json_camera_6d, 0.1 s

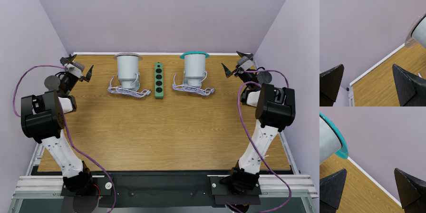R 341 -231 924, -57 -79 21, 75 -61 -27, 82. L -352 -210 887, 44 -86 27, 80 51 32, 82. Camera 854, 1 -53 -85
{"right": {"position": [0.341, -0.231, 0.924], "rotation": [-0.344, -0.008, -0.939, 0.748, -0.607, -0.269], "gripper": 0.082}, "left": {"position": [-0.352, -0.210, 0.887], "rotation": [0.405, -0.075, -0.911, 0.802, 0.507, 0.315], "gripper": 0.082}}

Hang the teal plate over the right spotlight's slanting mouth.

{"right": {"position": [0.359, -0.236, 0.895], "rotation": [-0.355, -0.021, -0.935, 0.800, -0.523, -0.293], "gripper": 0.082}, "left": {"position": [-0.352, -0.210, 0.887], "rotation": [0.406, -0.074, -0.911, 0.802, 0.507, 0.315], "gripper": 0.082}}
